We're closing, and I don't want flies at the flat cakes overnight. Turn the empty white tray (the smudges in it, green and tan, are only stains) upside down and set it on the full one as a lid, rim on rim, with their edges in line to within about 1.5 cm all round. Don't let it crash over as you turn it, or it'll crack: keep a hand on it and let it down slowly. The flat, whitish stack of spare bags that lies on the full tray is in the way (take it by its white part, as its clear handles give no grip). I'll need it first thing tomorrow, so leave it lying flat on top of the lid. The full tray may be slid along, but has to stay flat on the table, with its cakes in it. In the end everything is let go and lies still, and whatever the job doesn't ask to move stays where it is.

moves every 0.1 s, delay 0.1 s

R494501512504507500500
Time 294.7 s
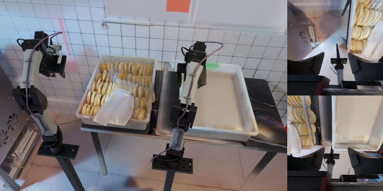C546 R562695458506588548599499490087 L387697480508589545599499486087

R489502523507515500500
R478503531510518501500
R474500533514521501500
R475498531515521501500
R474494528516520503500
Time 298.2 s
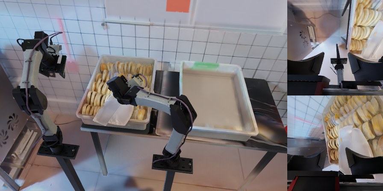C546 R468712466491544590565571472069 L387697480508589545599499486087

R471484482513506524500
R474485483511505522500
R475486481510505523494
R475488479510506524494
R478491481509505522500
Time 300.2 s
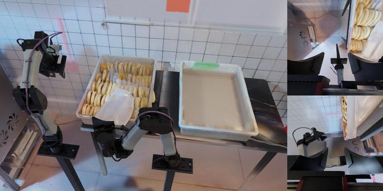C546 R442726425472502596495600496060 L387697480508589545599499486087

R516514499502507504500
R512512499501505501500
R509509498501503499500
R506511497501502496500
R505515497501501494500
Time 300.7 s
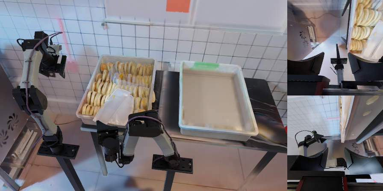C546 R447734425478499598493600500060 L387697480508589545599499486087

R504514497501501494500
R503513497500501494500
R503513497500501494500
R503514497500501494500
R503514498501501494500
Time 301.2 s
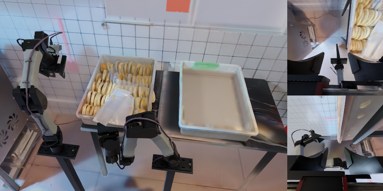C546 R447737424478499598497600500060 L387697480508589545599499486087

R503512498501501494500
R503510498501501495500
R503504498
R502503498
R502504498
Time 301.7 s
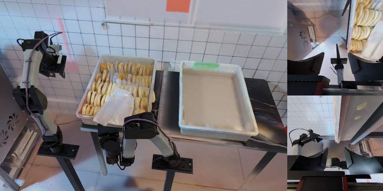C546 R448739424478499598500600501060 L387697480508589545599499486087

R502505498
R502504498
R502503499
hold
hold
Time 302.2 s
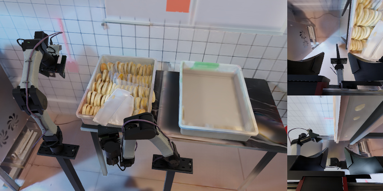C546 R448740424479500598502600501060 L387697480508589545599499486087

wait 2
R501501507500502500500
R502502515500505500500
R502502522500507500500
R502500526499508501500
R500497526499507502500
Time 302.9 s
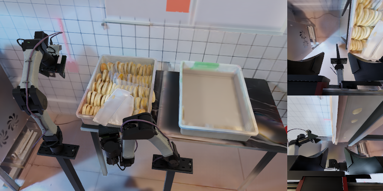C546 R449742426482500598505600501060 L387697480508589545599499486087

R498496522500505502500
R497494518500504503500
R496494515500503503500
R495494512500501503500
R495494512500501503500
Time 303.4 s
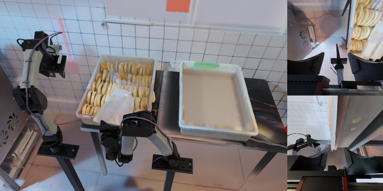C546 R451743433488500599505600501060 L387697480508589545599499486087

R496495513500501503500
R495495511500501503500
R495495510500501503500
R494495509500501503500
R494495509500500503460
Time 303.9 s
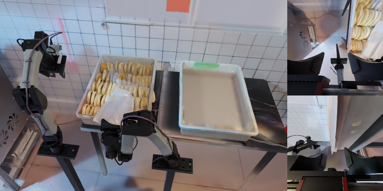C546 R452743435491500600505600500060 L387697480508589545599499486087

R494495508500500503460
R494495507500500503460
R495498506500500501478
R496501506500500498490
R496502506500500498495
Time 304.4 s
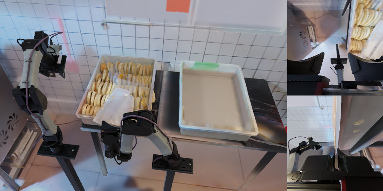C546 R451741436492499600500600501005 L387697480508589545599499486087

R496501505
R496501503
R497501501
R497501500
R498501500
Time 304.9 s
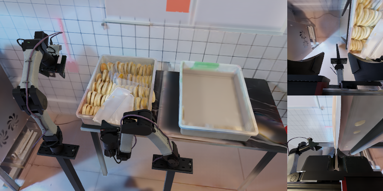C546 R451741437492500600500600501005 L387697480508589545599499486087

hold
hold
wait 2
R498497499499497492496
R497493499499495486496
R499475501498492486496
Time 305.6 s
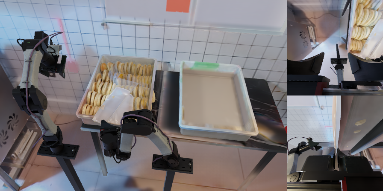C546 R450741437491500600502600500005 L387697480508589545599499486087

R502459504498491490496
R518451513499491497496
R532449521499493505496
R541463525499495506496
R539472523499496506496
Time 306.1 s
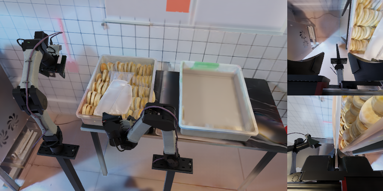C546 R453729441481504598514599499005 L387697480508589545599499486087

R532477517500495507496
R531479516500495507496
R533477518500495508496
R533475517501496509496
R534473517502497510496
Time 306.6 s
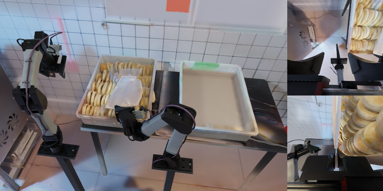C546 R468727452479510597517598494005 L387697480508589545599499486087

R533474515502497510496
R532473514503497510496
R534470513504498510496
R534468513505498511496
R534467512506498511496
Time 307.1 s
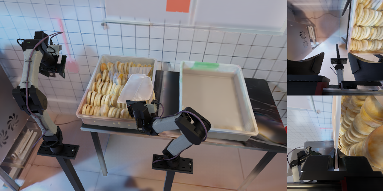C546 R485726462479516597516598488004 L387697480508589545599499486087

R535466511507499511496
R535465509508499511496
R535463508510499511496
R536462506511500511496
R536461505513500510496
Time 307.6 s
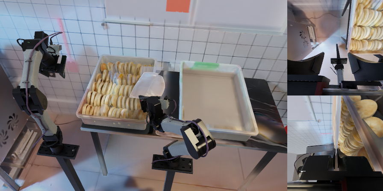C546 R502724469483519597511598483004 L387697480508589545599499486087

R535459504514500509496
R521459501515499508496
R521458499516499507496
R526456499517500506496
R536454500518502506496
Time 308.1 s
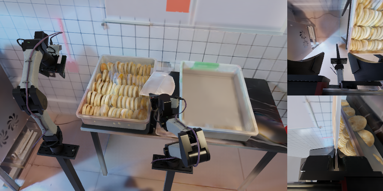C546 R516724472486520597506598480004 L387697480508589545599499486087

R541453499519503505496
R536453496520501503496
R533453495520500501496
R532453493521499500496
R532453492521499498496
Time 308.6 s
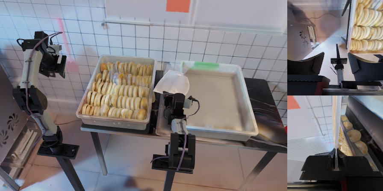C546 R534721473494518598499598481004 L387697480508589545599499486087

R533452492522499496496
R532451492522499494496
R532452493522499492496
R532450493522500490496
R519448495522498488496
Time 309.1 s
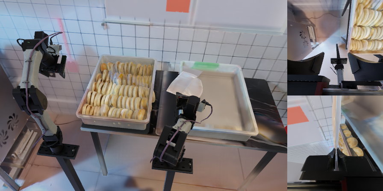C546 R553721471501517599491598483004 L387697480508589545599499486087

R520447494521498487496
R525446494521499485496
R536447493520501484496
R527448495520501483496
R524449494519500482496
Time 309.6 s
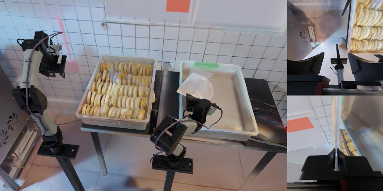C546 R569721468506515599487598486004 L387697480508589545599499486087

R526451493517499482496
R535453491516501482496
R528454493515501482496
R525457492514500481496
R527459490513500482496
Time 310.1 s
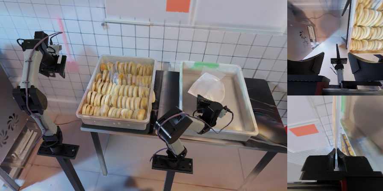C546 R582719464511511599486599490004 L387697480508589545599499486087

R536462487511501482496
R527463491511501482496
R524464490510500481496
R526466488509499481496
R535468485508501482496
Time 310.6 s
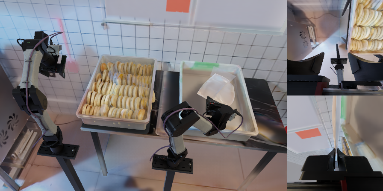C546 R595719460515509598485599493004 L387697480508589545599499486087

R527468489508501482496
R524470488507500482496
R525471486506499482496
R535473482506501483496
R526473487505501482496
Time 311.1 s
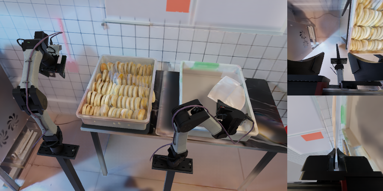C546 R609719453519508598484599496004 L387697480508589545599499486087

R524475487505500483496
R525475485504499483496
R534477480504500484496
R526477485503501484496
R523478485503500484496
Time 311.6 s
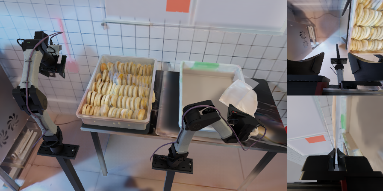C546 R622719446523506597483599498004 L387697480508589545599499486087

R524479484502499485496
R532481479502500485496
R525481483502501486496
R523483483501501487496
R524484483501500487496
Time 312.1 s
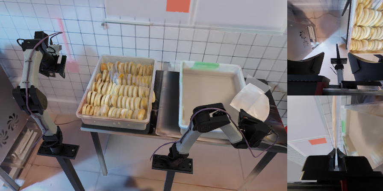C546 R633720438525505597484599500004 L387697480508589545599499486087

R532484478501500488496
R525485482500501489496
R523486482500500490496
R524487482500500490496
R531489478500500490496
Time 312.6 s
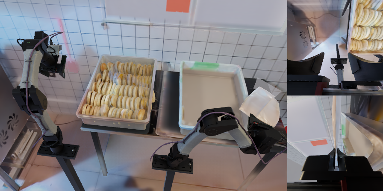C546 R643720431528503596485599501004 L387697480508589545599499486087

R524489482500501491496
R523489482500501491496
R525488481499500491496
R532489477499500490496
R524489482499501491496
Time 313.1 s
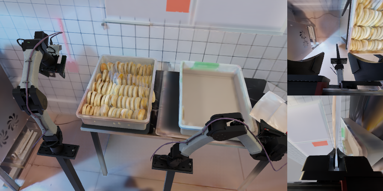C546 R654722423529502596486599502004 L387697480508589545599499486087

R522494482499501490496
R522498482499500489496
R529500478498501487496
R528507476498502486496
R524512477497502484496
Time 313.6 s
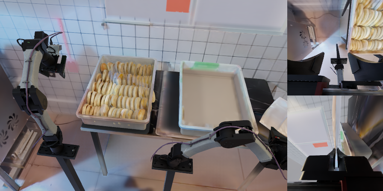C546 R666726415531502595488599502004 L387697480508589545599499486087

R519514481497501483496
R512519488496500482496
R506522492496500481496
R502521494496500481496
R498523496496500481496
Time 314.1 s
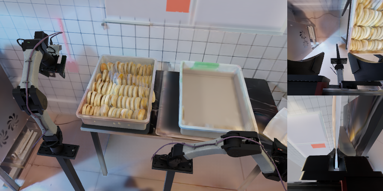C546 R673742407533501594492600502004 L387697480507589545599499486087

R495523496496500483496
R493524497496500484496
R487527500497500486496
R483529502497500488496
R481527503498499490496
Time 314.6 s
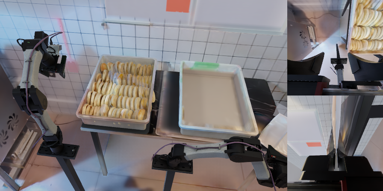C546 R671754406533500594498600501004 L387697480507589545599499486087

R485516502498499490496
R487509502498500490496
R488504502498501492496
R489503502499501493496
R491502502499501493496
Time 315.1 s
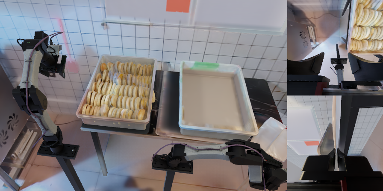C546 R664765407531500595497600501005 L387697480507589545599499486087

R493501502498500493496
R493502502499501496496
R493502502500501498496
R492503502500501501496
R492505503501500502496
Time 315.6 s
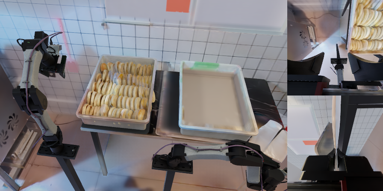C546 R662767407532500595499600500005 L387697480507589545599499486087

R493504504
R494502504
R494502504
R494502504
R494503504
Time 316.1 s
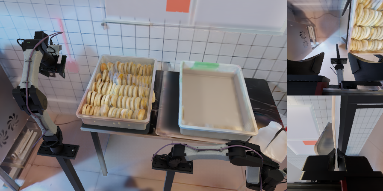C546 R662768407532500595499600500004 L387697480507589545599499486087

R494503504
R494503504
R496503503
R497502502
R498502502
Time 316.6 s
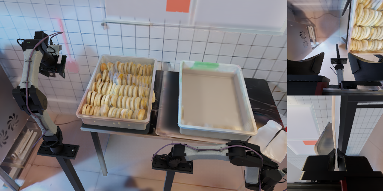C546 R661768407532500595499600501004 L387697480507589545599499486087

R499502501
R499502501
R499502501
R499502501
R499502501
R499502501
R499502501
R499502501
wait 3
R499501501500500500540
R500501501500500500540
R501500501499500499532
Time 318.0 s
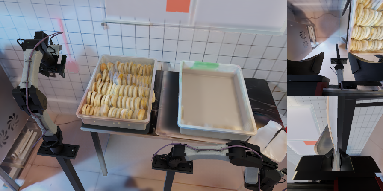C546 R660768407532500595497600502015 L387697480507589545599499486087

R506492499498501494506
R507488498497502491500
R508486498497502490500
R508486498498502491500
R507486498498502493500
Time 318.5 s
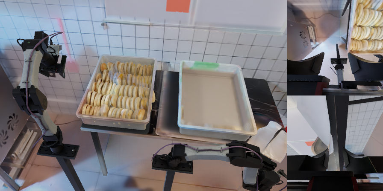C546 R658772408531500595491600502047 L387697480507589545599499486087

R507485498498501493500
R506487498499501495500
R501490490499504495500
R495495482499506494500
R488499470500510498500
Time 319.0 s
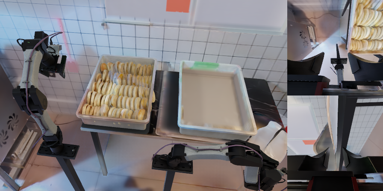C546 R659768407531500595499600500047 L387697480507589545599499486087

R484500459501513502500
R488500464501512503500
R493485472502509505500
R495472482503506507500
R497459491503504508500
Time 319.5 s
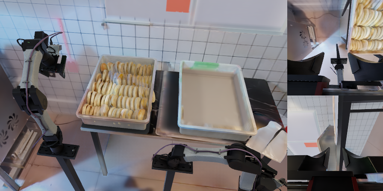C546 R654766396542500591498600501047 L387697480507589545599499486087

R499454495503503509500
R502456503503501508500
R504462511503499507500
R504480519503496507500
R504494524503495508500
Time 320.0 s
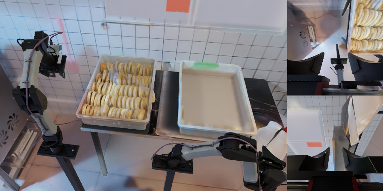C546 R655745397542500591501600500047 L387697480507589545599499486087

R505500523502495507500
R507499517501497505500
R508498511501498503500
R507498508
R506498508500499500500
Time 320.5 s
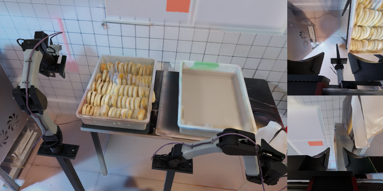C546 R656744405536500593496600501047 L387697480507589545599499486087

R505499508500498500500
R506499509
R506500509500498500500
R505502506
R504503503
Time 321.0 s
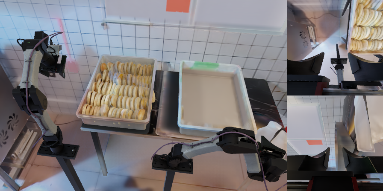C546 R656742408533500595499600501047 L387697480507589545599499486087

R504505500
R504505500
R504505500
R504505500
R503505500
R502506500
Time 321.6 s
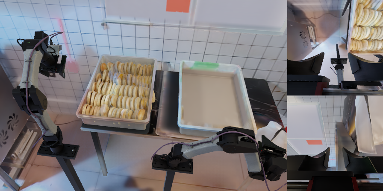C546 R657742409532500595500600500047 L387697480507589545599499486087

R501507500
R501506500
R500506500
R500506500
R500506500
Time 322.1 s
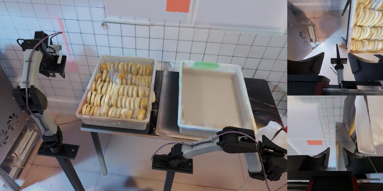C546 R657741409533500594499600501047 L387697480507589545599499486087

R500505500
R500502500
hold
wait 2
R499500509500498501500
R499500518500496501500
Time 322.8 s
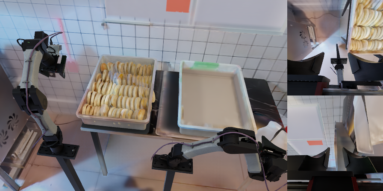C546 R657743409533500595497600501047 L387697480507589545599499486087

R498499532500492501500
R498498538500491500500
R499500528500493501500
R498502523500495501500
R499502518500496501500
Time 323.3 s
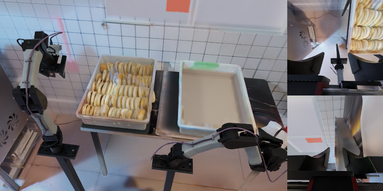C546 R657742422522500598497600501047 L387697480507589545599499486087

R499502517500496500500
R499501516500496500500
R498501514500497500500
R498501510
R498501509500498500500
